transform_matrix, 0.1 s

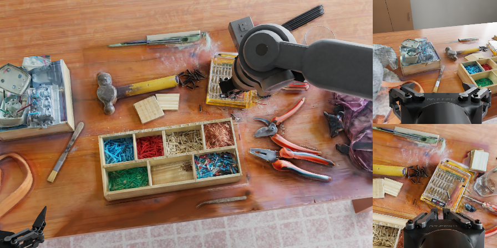R 513 -115 73, 22 5 -97, 21 -98 -1, 11. L 304 335 159, 79 -22 -57, -26 -96 1, 102. Camera 107 45 986, 35 -5 -93, -13 -99 0
right matrix: 0.953 0.206 0.221 0.513 0.200 -0.979 0.052 -0.115 0.227 -0.006 -0.974 0.073; gripper: 0.011
left matrix: 0.551 -0.264 0.792 0.304 -0.139 -0.965 -0.224 0.335 0.823 0.013 -0.568 0.159; gripper: 0.102

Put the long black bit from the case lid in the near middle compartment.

right matrix: 0.944 0.207 0.256 0.538 0.199 -0.978 0.059 -0.130 0.262 -0.005 -0.965 0.065; gripper: 0.012
